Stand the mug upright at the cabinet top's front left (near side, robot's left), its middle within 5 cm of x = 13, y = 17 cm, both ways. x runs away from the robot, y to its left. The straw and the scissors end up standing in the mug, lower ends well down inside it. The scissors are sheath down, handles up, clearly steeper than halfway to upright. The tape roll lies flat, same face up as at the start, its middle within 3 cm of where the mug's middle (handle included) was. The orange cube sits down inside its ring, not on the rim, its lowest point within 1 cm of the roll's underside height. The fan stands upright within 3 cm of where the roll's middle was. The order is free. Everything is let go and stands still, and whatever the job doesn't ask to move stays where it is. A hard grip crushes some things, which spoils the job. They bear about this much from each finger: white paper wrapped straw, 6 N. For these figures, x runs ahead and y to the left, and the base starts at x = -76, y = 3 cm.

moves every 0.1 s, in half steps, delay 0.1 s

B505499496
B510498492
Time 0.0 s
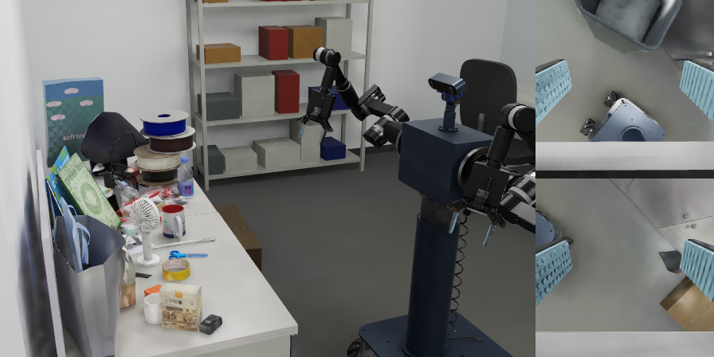C520 R543673846473596488413481546084 L636673617475596488414483547086 E500526

B515497489
B518496487
B519495486
B519495486
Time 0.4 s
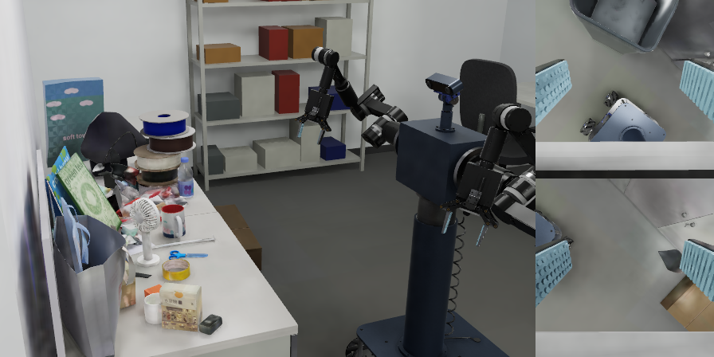C520 R541673848473596489414481548084 L627673617474596489415483550086 E500526

B518495485
B518496485
B518496485
B518496486
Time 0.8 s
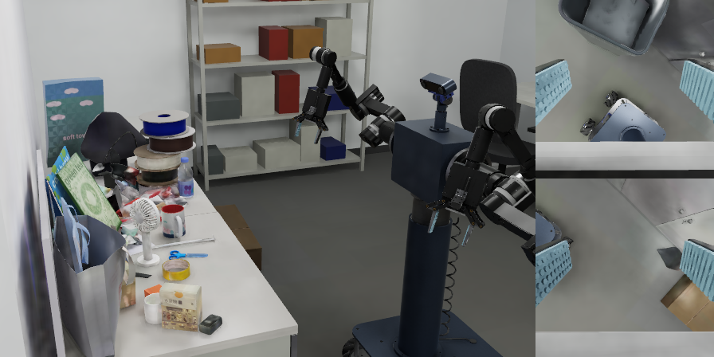C520 R539673851473596490415481550084 L619673617474596490416483552086 E500526

B519496486
B519495486
B519495486
B519495485
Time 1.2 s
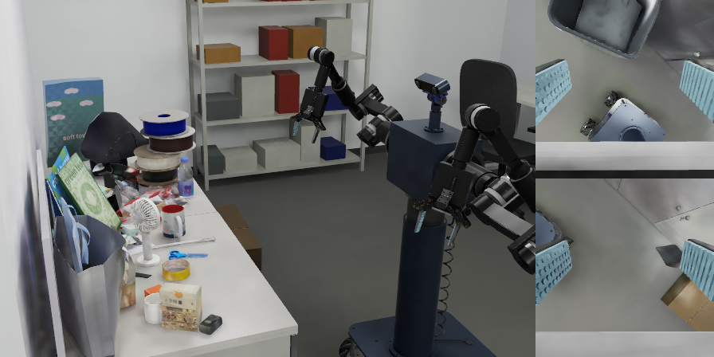C520 R536673854473596490417481552084 L610673618474596490418483554086 E500526

B518495486
B518496486
B518496485
B519496485
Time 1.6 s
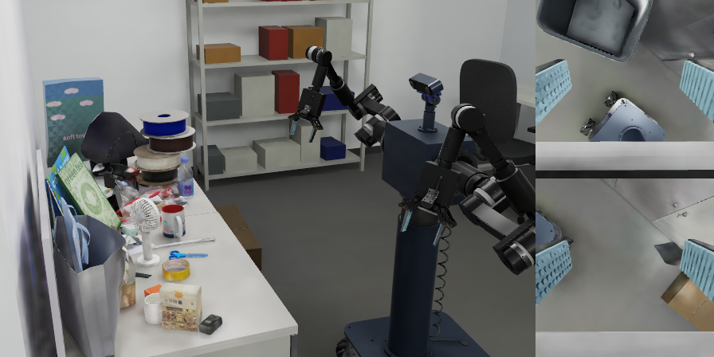C520 R534673857472596491418481555084 L601673619474596491419483556086 E500526

B519496485
B519495486
B519495486
B518495486
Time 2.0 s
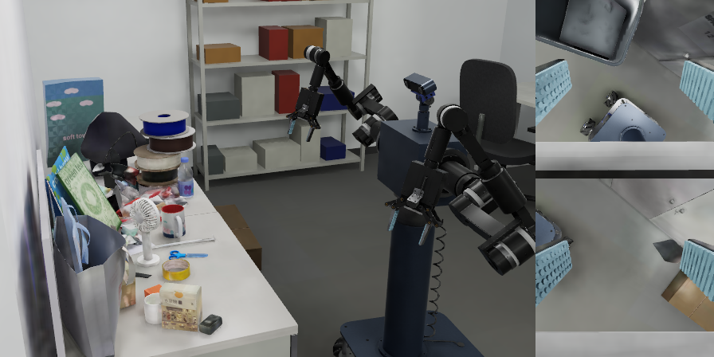C520 R531673860472596492420481557084 L592673620473596492421483559086 E500526

B518496486
B518496485
B519496486
B519496486
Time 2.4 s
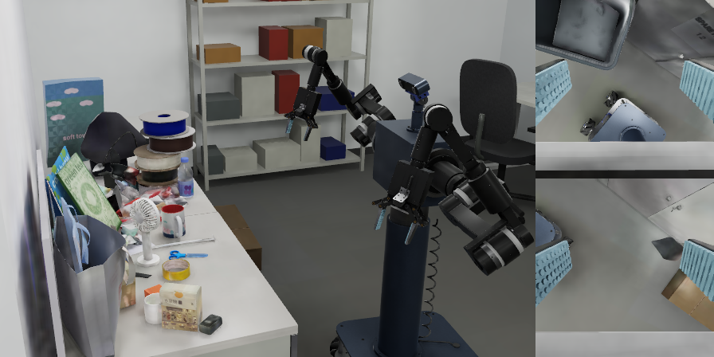C520 R529673863472596493422481559084 L583673621473596492422483561086 E500526

B519495486
B519495486
B519495485
B519496485
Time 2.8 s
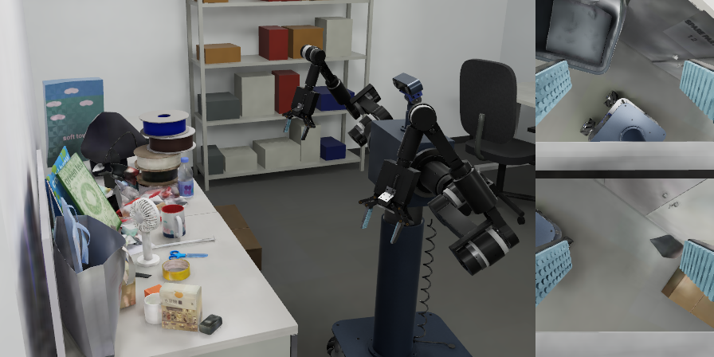C520 R527673866472596494423481561084 L574673623473596493424483563086 E500526

B519496485
B518496486
B518496486
B518495486
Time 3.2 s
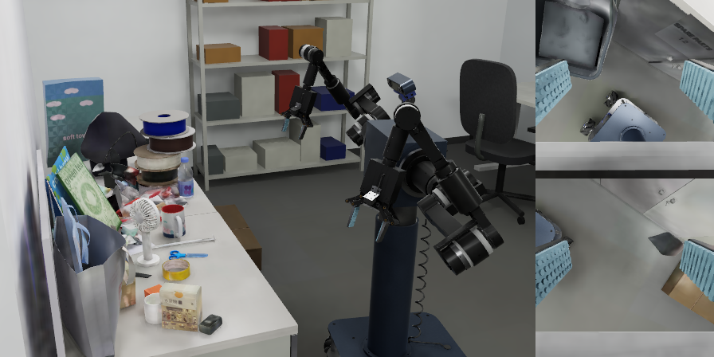C520 R525673869471596494425481564084 L565673625473596494426483565086 E500526

B519495486
B519495485
B519496485
B519496485
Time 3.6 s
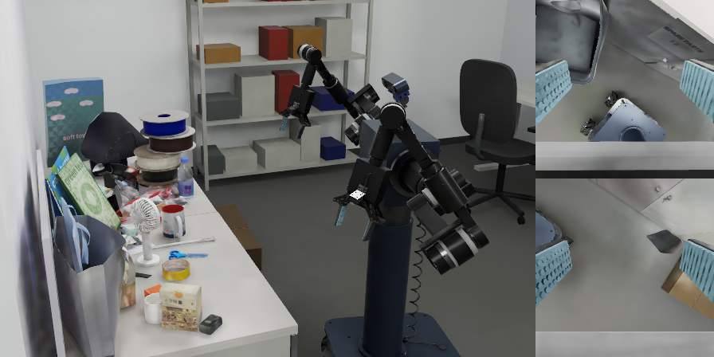C520 R523673872471596495427481566084 L556673627472596495428483567086 E500526

B519496486
B519496486
B519496486
B518496486
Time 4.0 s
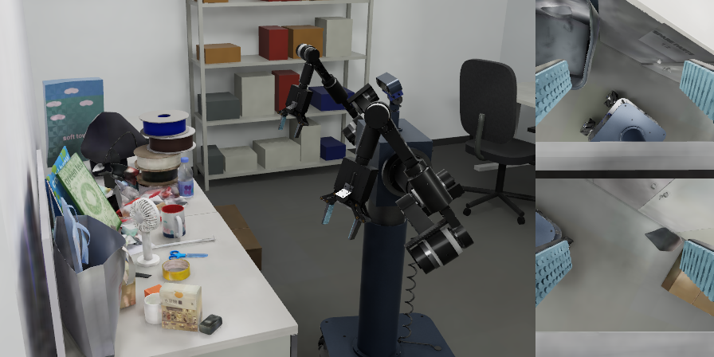C520 R521673875471596496429481568084 L547673630472596496430483569086 E500526

B518495486
B518495486
B519495485
B519496485
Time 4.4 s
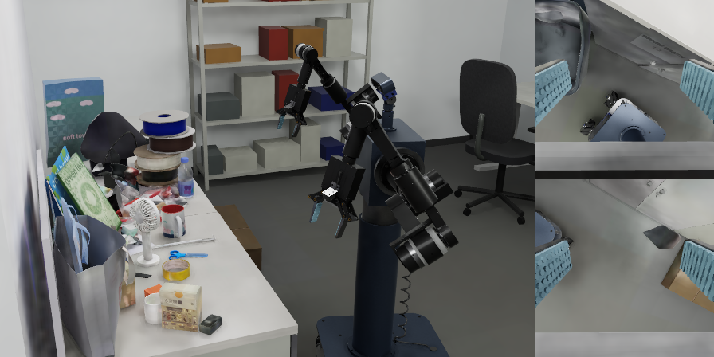C520 R519673879471596497431481570084 L539673632472596496432483571086 E500526

B519496485
B519496486
B519496486
B519496486
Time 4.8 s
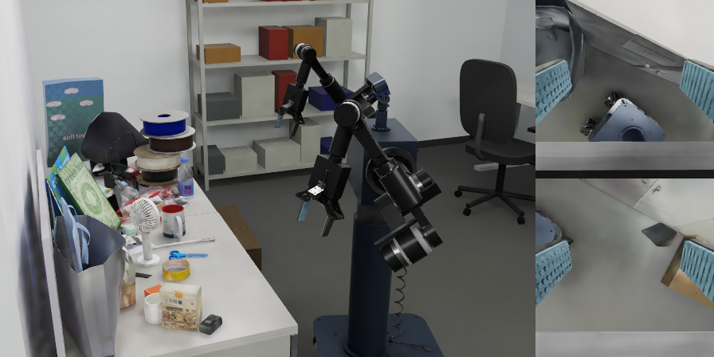C520 R517673882471596498433481572084 L529673636472596497434483573086 E500526

B519496486
B518496485
B518495486
B518495486
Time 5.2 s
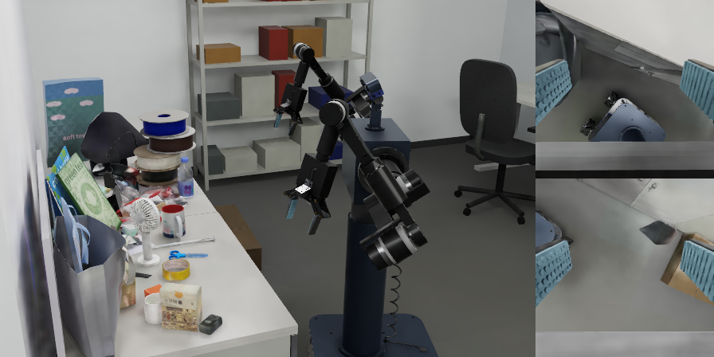C520 R516673885471596498435481573084 L522673638472596498436483575086 E500526

B519495485
B519496485
B519496485
B519496486
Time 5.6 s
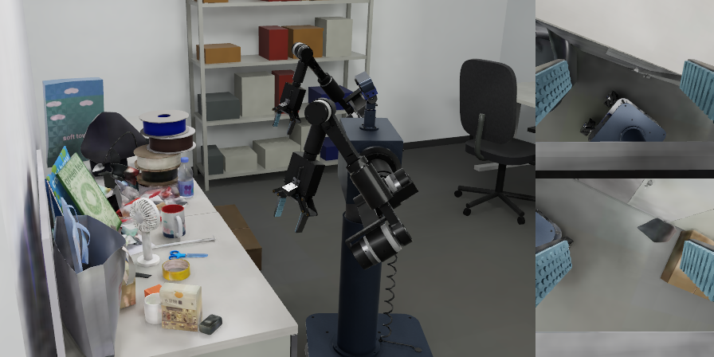C520 R515673889471596499437481575084 L513673642472596499438483577086 E500526

B519496486
B519496486
B519496486
B519496485
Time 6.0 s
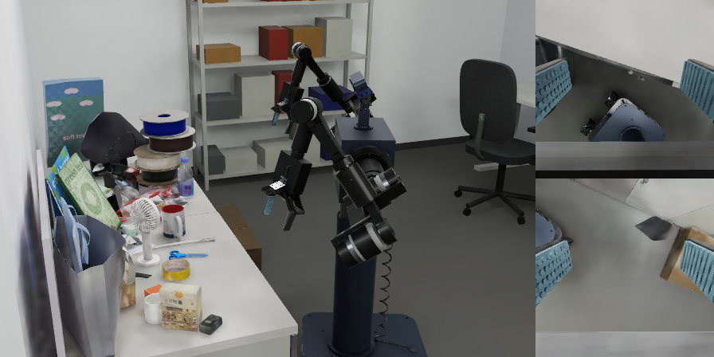C520 R513673892471596500439481577084 L505673645472596499440483578086 E500526

B518496486
B518496486
B518496486
B519496486
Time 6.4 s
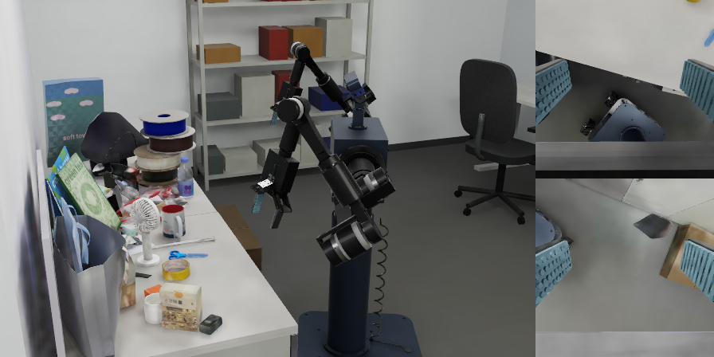C520 R512673896471596501441481579084 L496673649472596500443483580086 E500526

B519496485
B519496485
B519496485
B519496486
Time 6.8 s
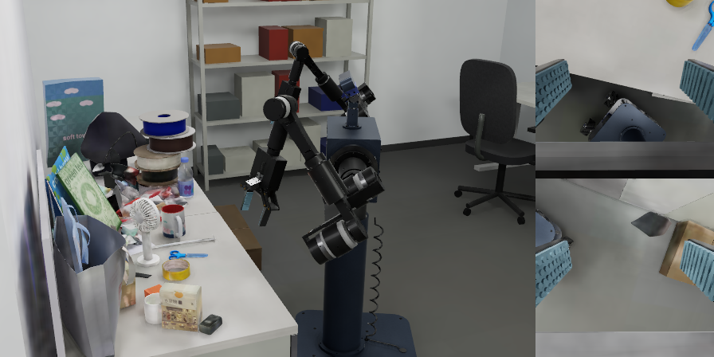C520 R511673899471596502443481580084 L488673653472596501445483582086 E500526

B519495486
B519495486
B519496486
B519496485
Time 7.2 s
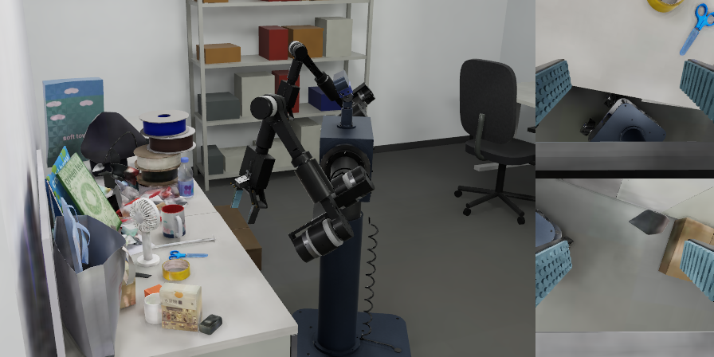C520 R509673903471596503446481582084 L480673657472596502447483583086 E500526

B519496485
B519496486
B519496486
B518496486
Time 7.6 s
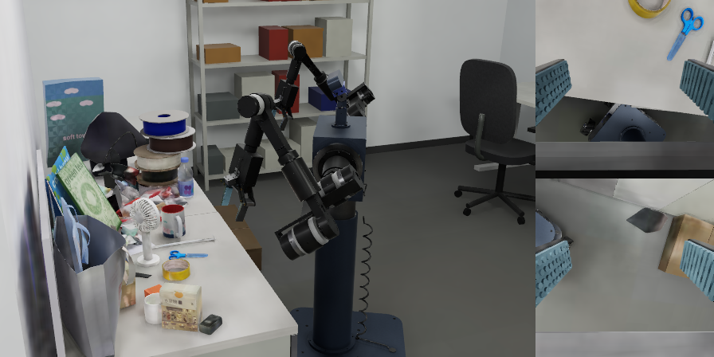C520 R508673906471596503448481583084 L472673662472596503449483585086 E500526

B518496486
B514497489
B509498493
hold
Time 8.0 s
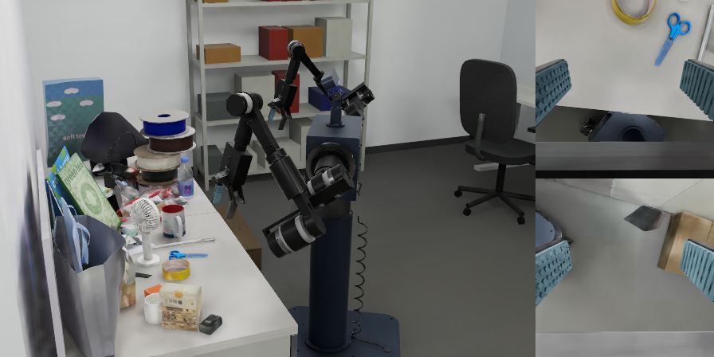C520 R508673909471596504450481585084 L466673666472596503451483586086 E500526

hold
hold
hold
hold
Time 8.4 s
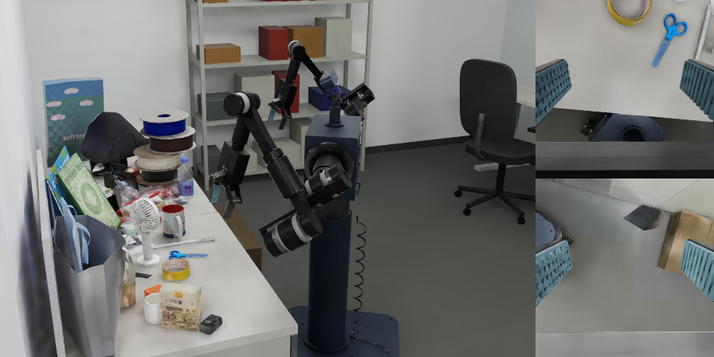C520 R508673910471596504450481585084 L465673667472596503452483586086 E506529

E751556
E751556
E709523
E638502
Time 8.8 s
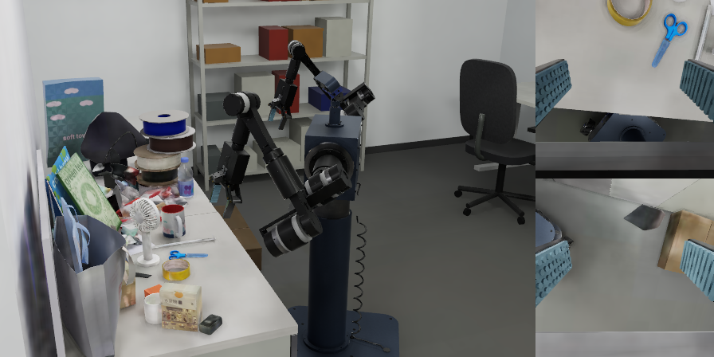C520 R508673910471596504450481585084 L465673667472596503452483586086 E530537

E567500
E517500
hold
hold
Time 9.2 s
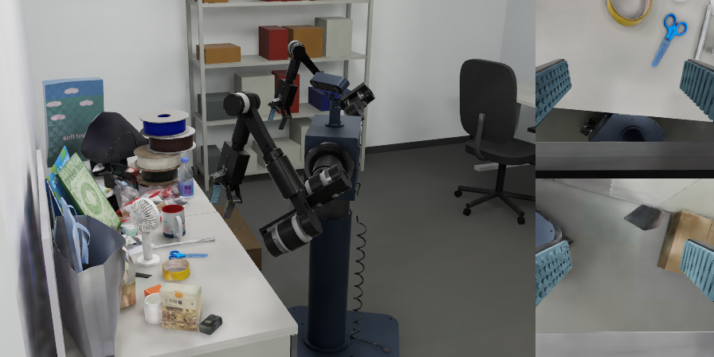C520 R508673910471596504450481585084 L465673667472596503452483586086 E550538

L490500512498494496500
L481500526498486490500
L461500556497474482500
L442500582496462473500
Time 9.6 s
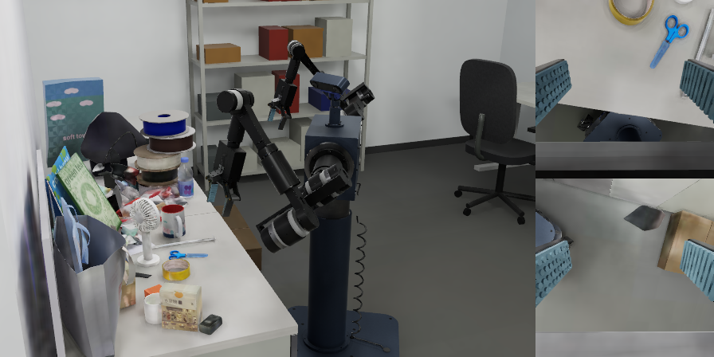C520 R508673910471596504450481585084 L461673672479598500439487578086 E550538

L429502600500458469500
L425502607503454469500
L424502612512452476500
L423502613519450484500
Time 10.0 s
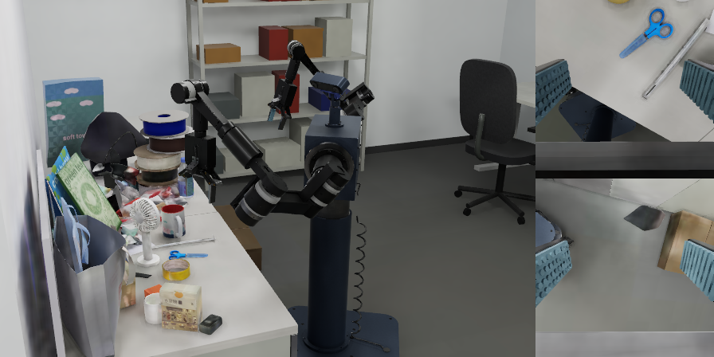C520 R508673910471596504450481585084 L445673694500600501415500552086 E550538

L422502612523448488500
L424502613523450491500
L427518603524452494500
L433534596523456498500
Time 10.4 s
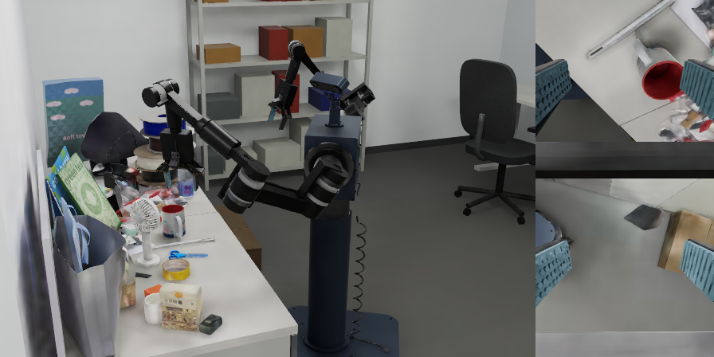C520 R508673910471596504451481585084 L428675717503598519401500516086 E550538

L453536565516470500500
L471534541508482499500
L487520518504492498500
L498506506
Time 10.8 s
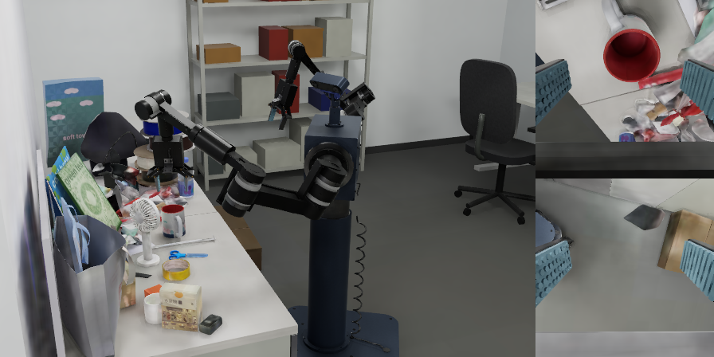C520 R508673910471596504451481585084 L421681727499596527400500498086 E550538

hold
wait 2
L493502502494494501460
L486504501489486501460
L472518505477472496460
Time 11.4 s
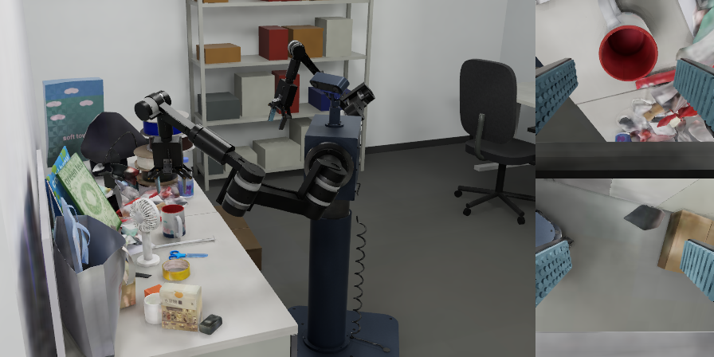C520 R508673910471596504450481585084 L419682727498597524400500494059 E550538

L460532508468460494475
L464554512468464494495
L471568510474472494500
L485570506485484496500
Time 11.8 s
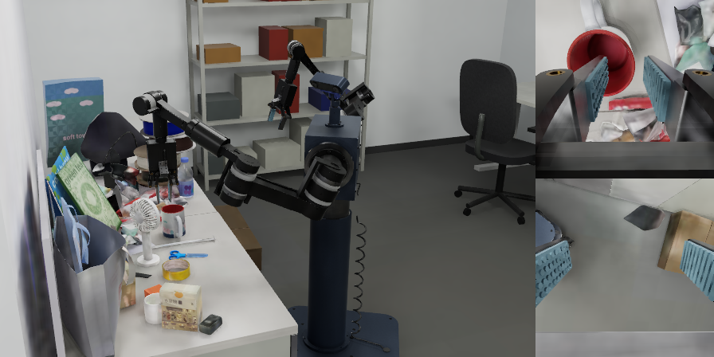C520 R508673910471596504450481585084 L411692728499600502406500467031 E550538

L496566505496494499500
L498546499
L500528497
L500512500500500500468
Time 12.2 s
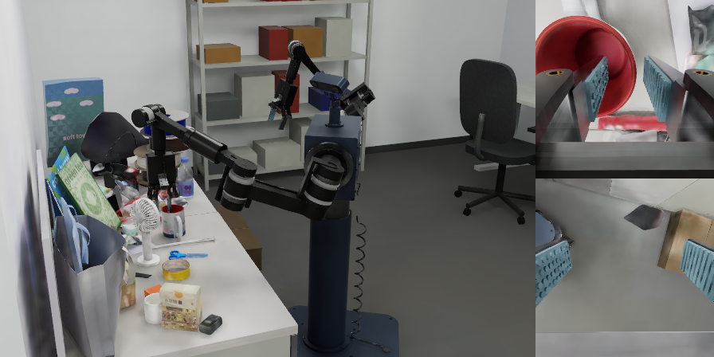C520 R508673910471596504451481585084 L412702729500600500406500465031 E550538

L500504500500500500468
L500500500500500500478
L500500500500500500491
L500500500500500500491
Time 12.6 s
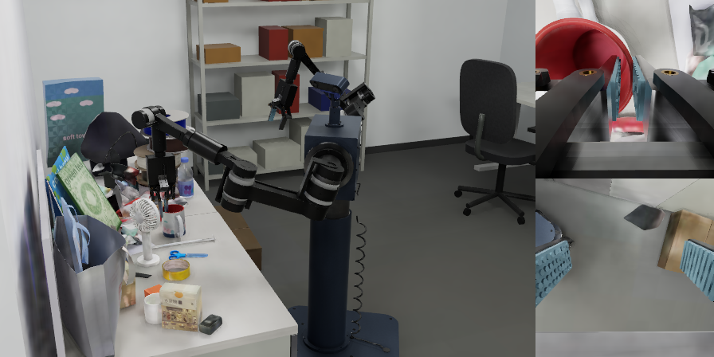C520 R508673910471596504451481585084 L412702729500600500406500465009 E550538

L500500500500500500491
L500486500
L500470500
L497464500
L502464501
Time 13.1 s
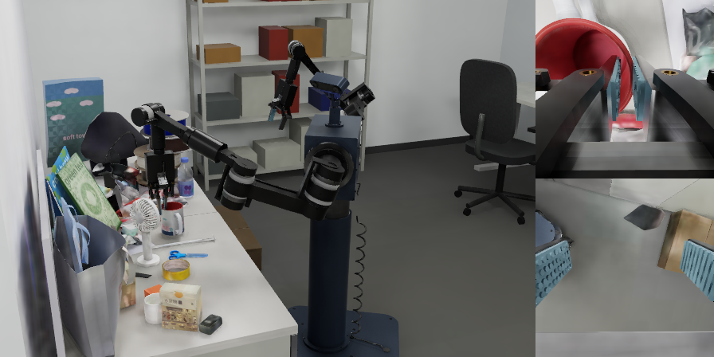C520 R508673910471596504451481585084 L411698729499600500407499464009 E550538

L502478501
L500492500
hold
hold
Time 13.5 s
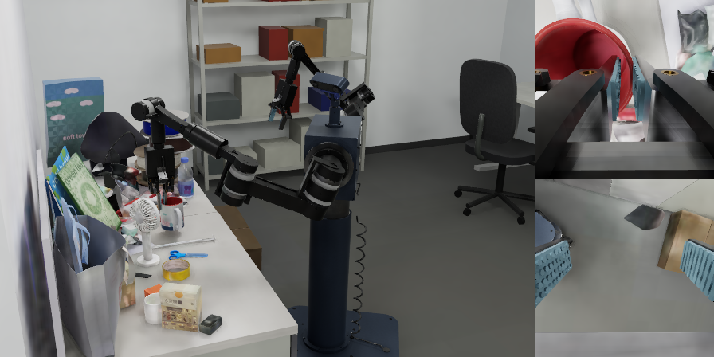C520 R508673910471596504451481585084 L411695729499600500407499464009 E550538

L509500489
L516500477
L535500449501496498491
L554500425500494497491
L565498406500494500491
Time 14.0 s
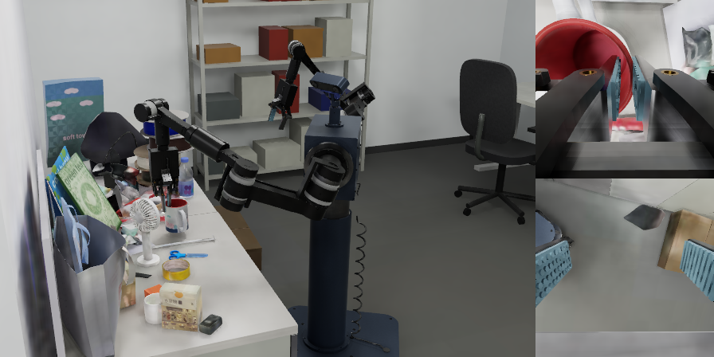C520 R508673910471596504451481585084 L419695720500600499407500463009 E550538

L573498400500494500491
L576500397500494500491
L575500398500492500491
L575500398500492500491
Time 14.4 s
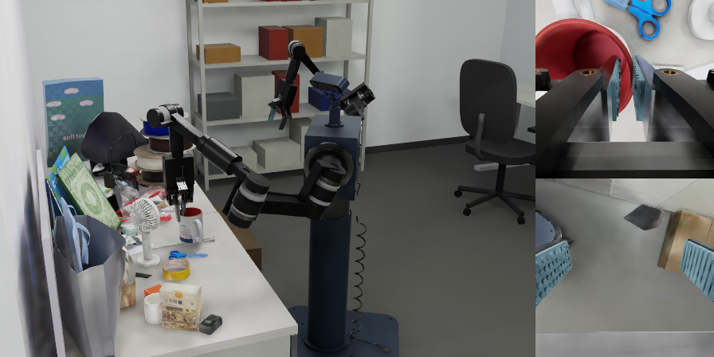C520 R508673910471596504451481585084 L434695699500600499409500459009 E550538

L575500398503492500491
L575500398503492500491
L574498398500492500491
L576500399500492500491
